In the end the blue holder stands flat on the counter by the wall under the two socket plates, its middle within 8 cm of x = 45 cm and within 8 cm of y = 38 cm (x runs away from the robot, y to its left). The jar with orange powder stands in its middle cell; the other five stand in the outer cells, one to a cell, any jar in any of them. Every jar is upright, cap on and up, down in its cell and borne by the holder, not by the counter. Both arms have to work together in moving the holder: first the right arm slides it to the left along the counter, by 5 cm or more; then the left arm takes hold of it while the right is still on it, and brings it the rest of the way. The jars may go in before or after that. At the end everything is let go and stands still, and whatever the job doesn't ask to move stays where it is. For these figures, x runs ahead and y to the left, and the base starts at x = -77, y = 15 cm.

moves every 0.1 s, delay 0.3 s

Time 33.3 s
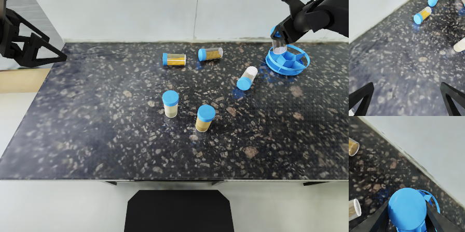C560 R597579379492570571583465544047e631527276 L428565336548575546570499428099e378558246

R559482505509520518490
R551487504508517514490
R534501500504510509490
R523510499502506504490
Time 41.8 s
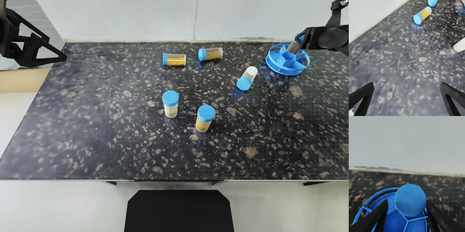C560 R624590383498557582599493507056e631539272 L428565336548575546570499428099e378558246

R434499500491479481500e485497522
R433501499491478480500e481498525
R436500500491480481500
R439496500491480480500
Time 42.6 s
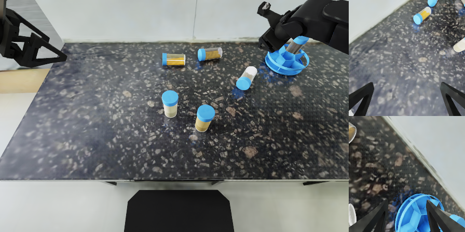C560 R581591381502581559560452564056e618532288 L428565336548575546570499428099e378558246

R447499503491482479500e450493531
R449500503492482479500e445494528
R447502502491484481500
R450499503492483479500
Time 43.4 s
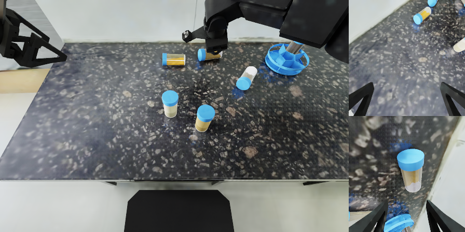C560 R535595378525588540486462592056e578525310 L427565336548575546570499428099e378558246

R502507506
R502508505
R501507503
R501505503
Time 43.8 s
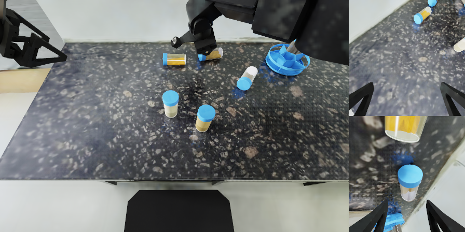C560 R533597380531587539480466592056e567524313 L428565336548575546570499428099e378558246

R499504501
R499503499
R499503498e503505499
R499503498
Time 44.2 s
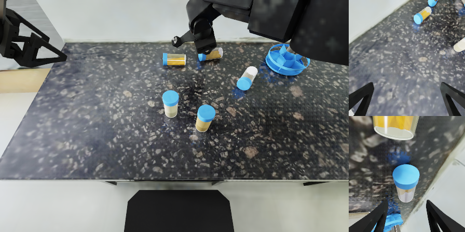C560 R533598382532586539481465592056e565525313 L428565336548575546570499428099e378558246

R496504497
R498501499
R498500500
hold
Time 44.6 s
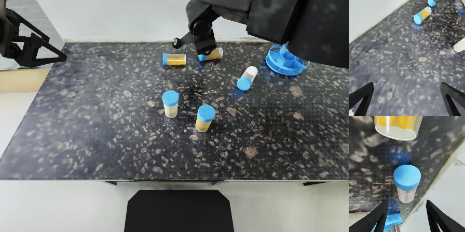C560 R533599382533586539480466592056e565525313 L428565336548575546570499428099e378558246

hold
R498503500500500501506
R496506501500500501506
R496510502
R496512503
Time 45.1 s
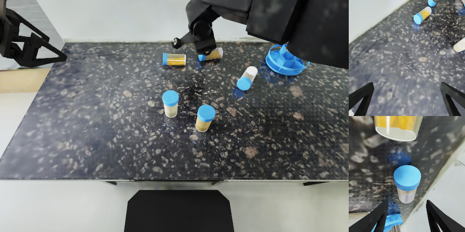C560 R533599382532586539480466592058e564526313 L428565336548575546570499428099e378558246

R498511502
R502509502
R503507502
R502506501
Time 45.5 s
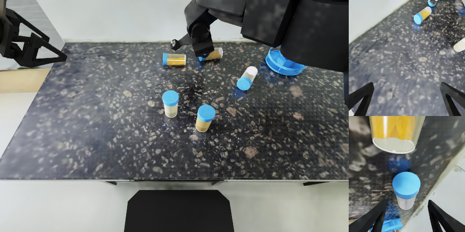C560 R531602383530587539480465592061e562527313 L428565336548575546570499428099e378558246

R501504500
R500503499
R500503499
R500503500
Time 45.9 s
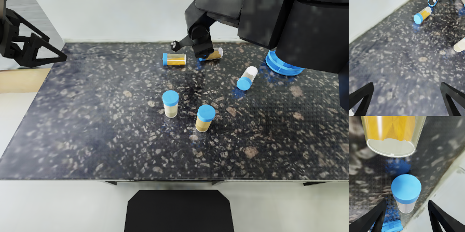C560 R532604384531587539481465592061e560528313 L428565336548575546570499428099e378558246

R500502499
hold
hold
hold
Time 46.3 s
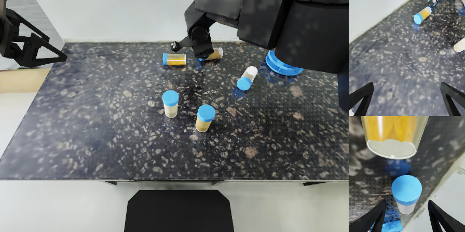C560 R532604384531587539480466592061e559528313 L428565336548575546570499428099e378558246

R501503500
R501505502
R501510503
R501513504
R501512503
R502509503
R502506504
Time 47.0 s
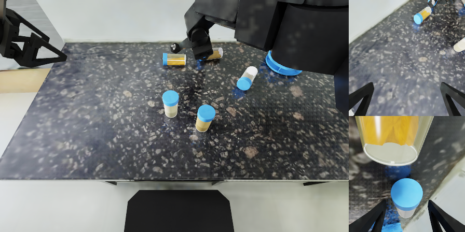C560 R532607385530587539480466592061e557529313 L428565336548575546570499428099e378558246

R502504503
R501503502
R501503501
hold
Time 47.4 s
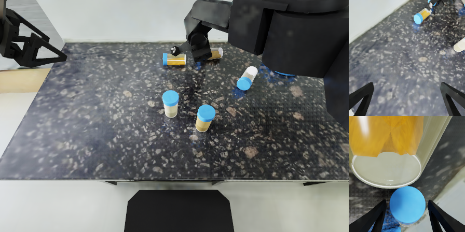C560 R532610386531587539480466592061e553531312 L428565336548575546570499428099e378558246

hold
hold
hold
hold
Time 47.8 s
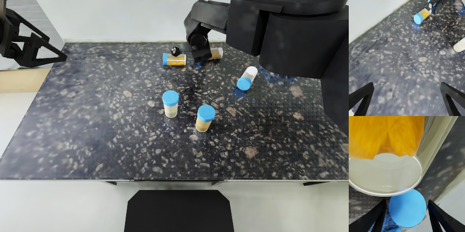C560 R532611386531587539481466592061e552531312 L428565336548575546570499428099e378558246

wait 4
R500500500500501500460
R500500500500501500460
R499500500500500500460
R499500499500500501460
R500500500500500500460
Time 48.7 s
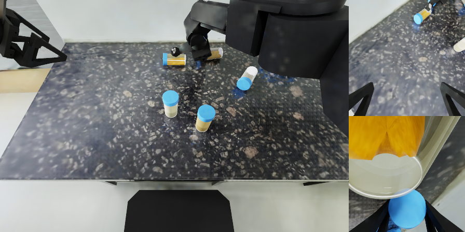C560 R532611386532586539481465592047e552531312 L428565336548575546570499428099e378558246

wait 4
R500496500
R500492500
R501479500501501501490
R502469500502502503490
R515467505509510509490
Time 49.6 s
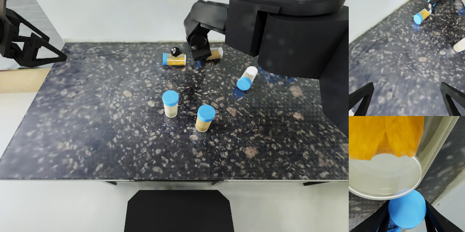C560 R533611386533586539481466592047e554531312 L428565336548575546570499428099e378558246

R528468509516518513490
R533479501517519515490
R529482498517519516490
R523488493516518516490
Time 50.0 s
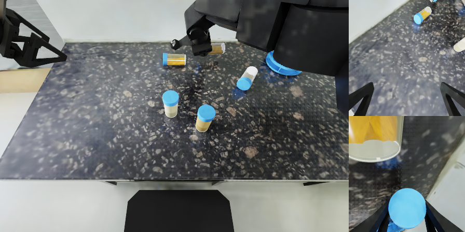C560 R537601388533583545497453588047e565530312 L427565336548575546570499428099e378558246

R524484496518519516490
R527480498518519515490
R531480498518520515490
R531480499519521515490e528521483
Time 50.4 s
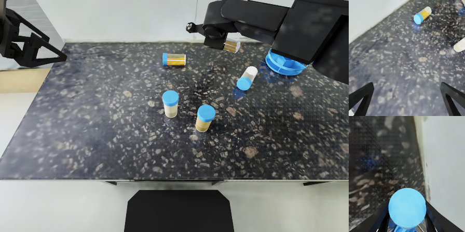C560 R548595388532575558534434567047e585536307 L428565336548575546570499428099e378558246

R532482498518521515490
R531483498517521516490
R534480500518521515490
R535479501519522515490
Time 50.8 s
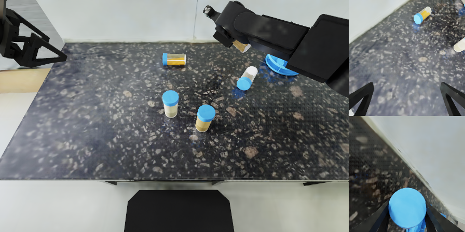C560 R559589388537565567563430533047e595543302 L428565336548575546570499428099e378558246

R537481500518522514490
R536482500518522514490
R536480501519522514490
R534481502519522515490
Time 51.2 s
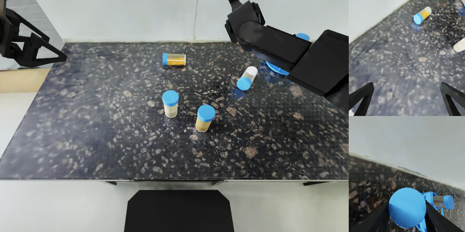C560 R571582388547555570581441492047e598550298 L428565336548575546570499428099e378558246

R530483502518522515490
R527485502518522515490
R529484502518522515490
R527489501514519514490
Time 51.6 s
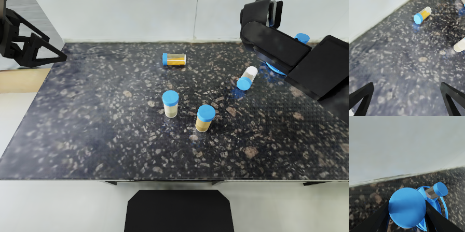C560 R584575388559545567581466452047e597555297 L428565336548575546570499428099e378558246

R524493501512516512490
R515503500507511508490
R508515499503506506490
R504518499501503503490e490519494
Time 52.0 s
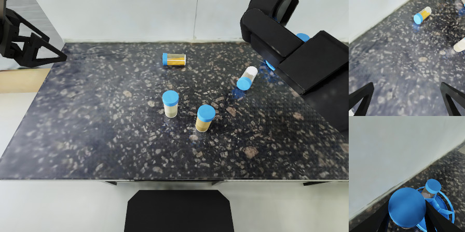C560 R594569389569540561568493427047e591558298 L428565336548575546570499428099e378558246

R504517498499502503490e492517494
R502511499500501504490
R503505500
R503501500
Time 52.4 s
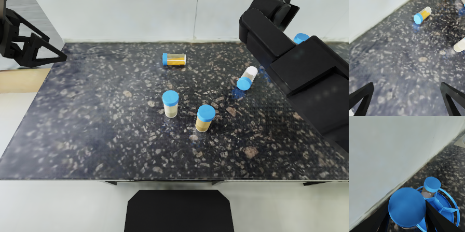C560 R595575388570540558565497424047e588563297 L428565336548575546570499428099e378558246

R502500500
R502499500
R502499500
R502499501
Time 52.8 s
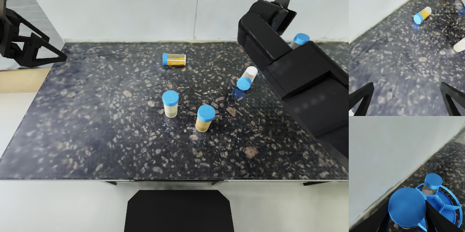C560 R596577388570541558565498424047e586565296 L428565336548575546570499428099e378558246

R502499501
R502499500
R502498500
R502498500
R502498500
R502498500
R502498500
R502498500
R502498500
R502499500
R502499500
R505499501
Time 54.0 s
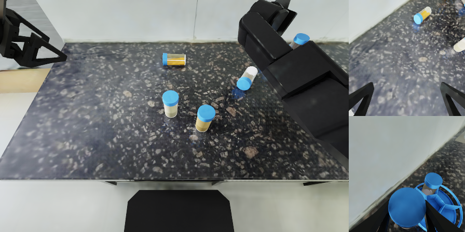C560 R596577388570541558564498423047e586565296 L428565336548575546570499428099e378558246

R508499501
R517499501
R524500501
R536501500
R545503499
R542507497499503499490
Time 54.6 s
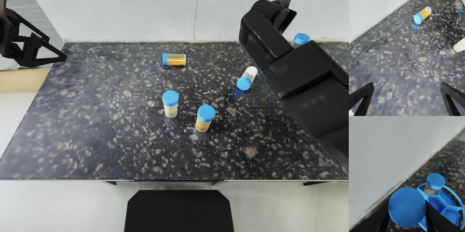C560 R597577390568542560566500425047e588565295 L428565336548575546570499428099e378558246

R533510497499503499490
R520513497
R513513497
R508511498
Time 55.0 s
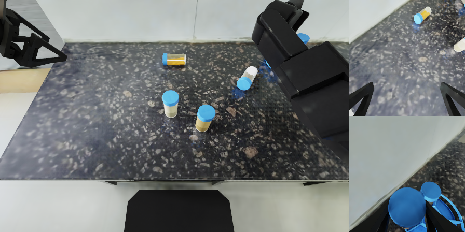C560 R608579391568542560566500425047e591565294 L428565336548575546570499428099e378558246

R506508498
R503506499
R501505500
R501504500
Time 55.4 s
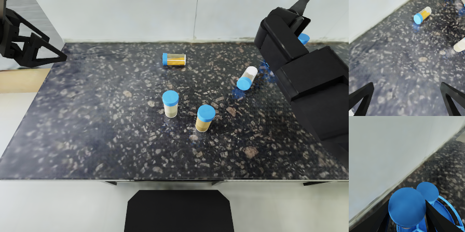C560 R612583390570541558564499424047e592567293 L428565336548575546570499428099e378558246

R499502500
hold
hold
R500502499
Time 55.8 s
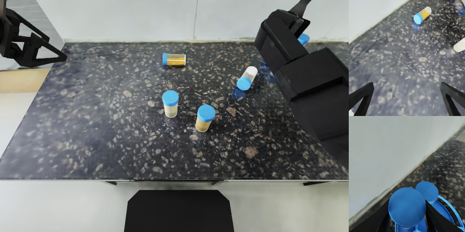C560 R612584390570541558564499423047e592567292 L428565336548575546570499428099e378558246

R501503499
R501504499
R501503500
R500503500
R500504500
R500504500
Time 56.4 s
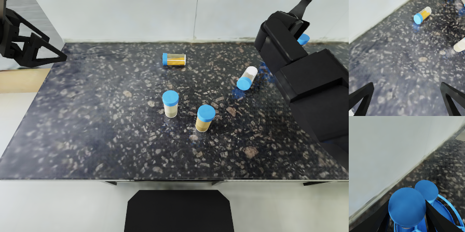C560 R612585390570541558564499423047e592568292 L428565336548575546570499428099e378558246

R500505500
R500507500
R500509500
R500513499
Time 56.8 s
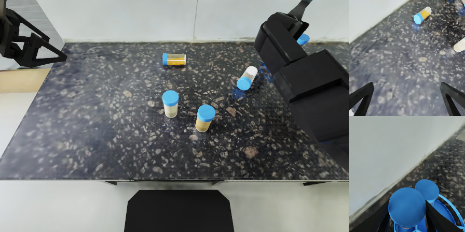C560 R612586390570541558564499423047e591568292 L428565336548575546570499428099e378558246

R501515498
R501516498
R500515499
R500510500
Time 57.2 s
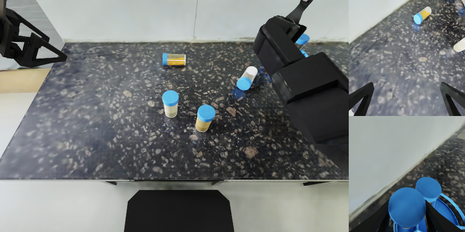C560 R612590390570541559565499424047e590569292 L428565336548575546570499428099e378558246

R500507500
R501504499
R501503499
hold
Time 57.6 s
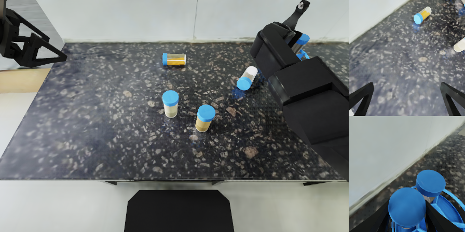C560 R612594390570541558564499424047e589571291 L428565336548575546570499428099e378558246

hold
hold
R500500500500500500514
R500500500500500500510
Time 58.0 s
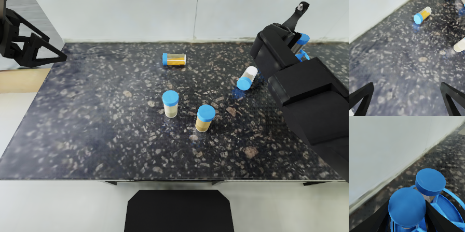C560 R612594389570542558564499423047e589571291 L428565336548575546570499428099e378558246

R500499500500500500509
hold
hold
hold
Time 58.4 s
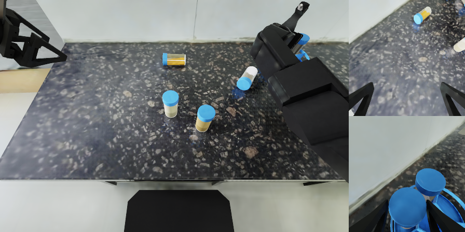C560 R612594389570542558564499423055e589571291 L428565336548575546570499428099e378558246

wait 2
R498494499
R496490497
R490477494500498498500
R485468491500497496500
R481470492496489488500
R477479494490481482500
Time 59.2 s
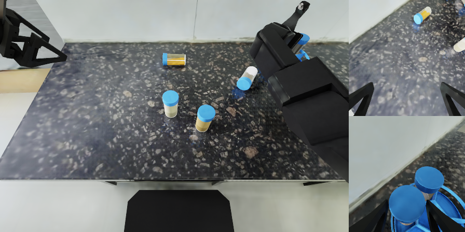C560 R609593388569545557564498423055e590570291 L428565336548575546570499428099e378558246

R474488494488478479500
R474492493487478479500
R472492494487478479500
R473490494488478479500
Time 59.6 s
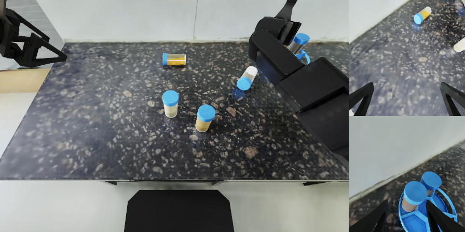C560 R599584385564540565576476440055e597567289 L428565336548575546570499428099e378558246

R472492494485480481500
R471487495483482482500
R469486497481483483500
R469489495480485483500e500477512
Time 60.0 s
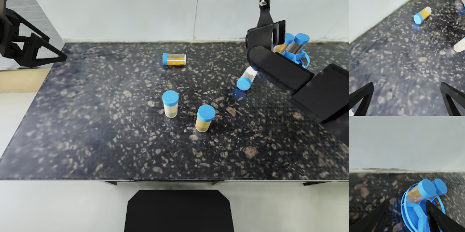C560 R585586382553542573579444475055e604562288 L428565336548575546570499428099e378558246

R470493495479487483500e494479514
R467495495478487484500
R457496496477486486500
R455496497478486487500
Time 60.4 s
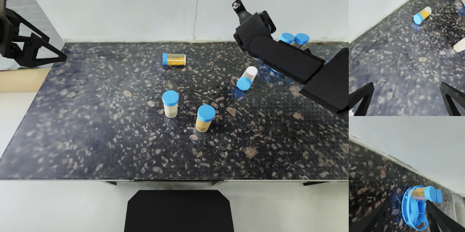C560 R573584380549554568564424513055e604553293 L428565336548575546570499428099e378558246

R455500496477486488500
R459503496475488487500
R456504497476487488500
R458497502480484484500
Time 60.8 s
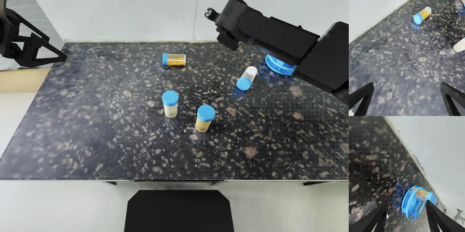C560 R554585377546569556543428554055e594542302 L428565336548575546570499428099e378558246

R451509497479484492500
R449514496481481494500
R459515496484486498500e451483507
R472510500490491498500e457482504
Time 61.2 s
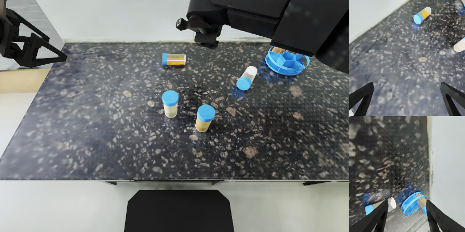C560 R533587374544580541517448584055e576528311 L428565336548575546570499428099e378558246

R493504507497495495500
R499509506499499498500
R504513503
R504512501e491496500
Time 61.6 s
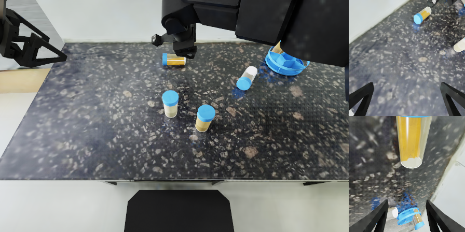C560 R517593371537587532500465594055e560524313 L427565336548575546570499428099e378558246

R503509499e492495500
R505501502501499496500
R503496504
R502496504
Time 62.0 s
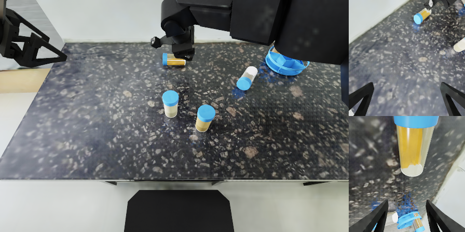C560 R517599371538588530500467595055e557524313 L428565336548575546570499428099e378558246

R502497503
R502497503
R502497503
R502497503
R502497503
R502497502
R501498501
hold
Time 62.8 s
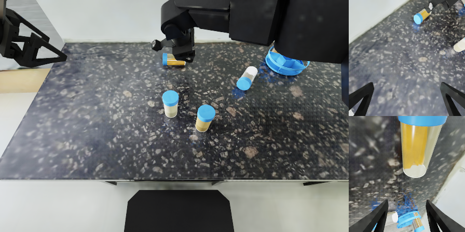C560 R518598371538587531499466594055e556524313 L428565336548575546570499428099e378558246

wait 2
B500506500
B501511500
B501516500
B501519500
B502520501
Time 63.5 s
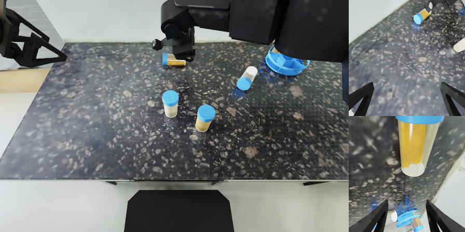C560 R518598372539587532499466594055e555523313 L427565336548575546570499428099e377558246

B502520500
B502520500
B502520500
B502520500
